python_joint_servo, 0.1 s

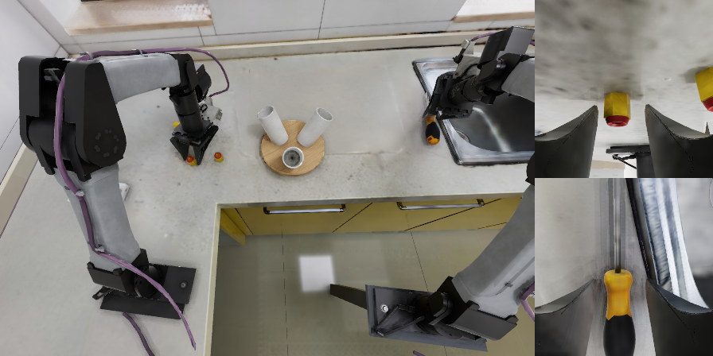R joints -12 131 103 -29 -3 -5, 528 -421 29, 54 -7 -84, -12 -99 0, 45. L joints -6 129 96 -71 -2 8, 331 283 21, -23 7 -97, -27 -96 0, 44. Camera 47 9 555, 40 8 -91, 10 -99 -5
right.servo_j([-0.218, 2.290, 1.797, -0.508, -0.055, -0.086])
right.gripper.move(0.045)
left.servo_j([-0.111, 2.247, 1.679, -1.247, -0.041, 0.147])
left.gripper.move(0.044)

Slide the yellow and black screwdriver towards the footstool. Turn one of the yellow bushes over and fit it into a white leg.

right.servo_j([-0.212, 2.289, 1.763, -0.512, -0.054, -0.089])
right.gripper.move(0.044)
left.servo_j([-0.102, 2.246, 1.645, -1.230, -0.043, 0.163])
